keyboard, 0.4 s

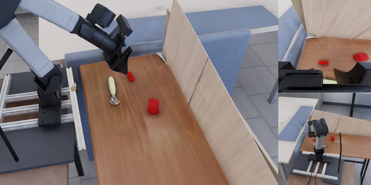R -65 637 800, 67 71 21, 29 0 -96, 72. Camera 705, 0 70 72, 100 0 0

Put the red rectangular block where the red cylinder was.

> d11 f18 w4 x1
